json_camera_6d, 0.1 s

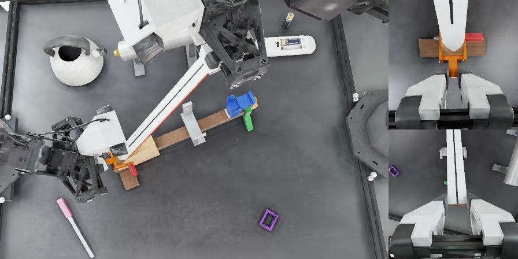R 19 -98 476, -11 31 95, -40 -88 24, 26. L -186 66 702, 23 15 96, 40 89 -24, 11. Camera 782, 0 -26 -97
{"right": {"position": [0.019, -0.098, 0.476], "rotation": [-0.908, 0.353, -0.225, -0.402, -0.884, 0.237], "gripper": 0.026}, "left": {"position": [-0.186, 0.066, 0.702], "rotation": [0.886, -0.440, -0.145, 0.400, 0.885, -0.236], "gripper": 0.011}}

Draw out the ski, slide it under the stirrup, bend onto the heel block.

{"right": {"position": [0.020, -0.099, 0.476], "rotation": [-0.909, 0.351, -0.226, -0.401, -0.885, 0.237], "gripper": 0.000}, "left": {"position": [-0.186, 0.066, 0.702], "rotation": [0.886, -0.441, -0.145, 0.402, 0.885, -0.234], "gripper": 0.000}}
